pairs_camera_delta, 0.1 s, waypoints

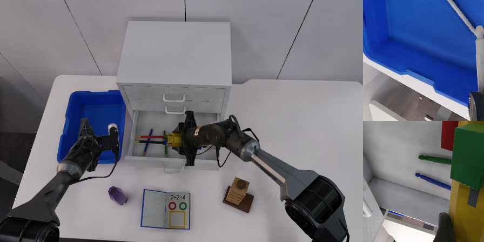R -15 62 875, -55 14 82, 0 99 -16, 44. L -309 72 903, -31 -2 95, 12 99 6, 7. Camera 1014, -4 -46 -89

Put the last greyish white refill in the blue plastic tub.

R: position x=-1 y=-2 z=-3 rotation rx=+0.2 ry=-0.3 rz=+0.8 grip=-44 | L: position x=-26 y=-10 z=+43 rotation rx=-10.4 ry=-5.2 rz=-5.2 grip=-7
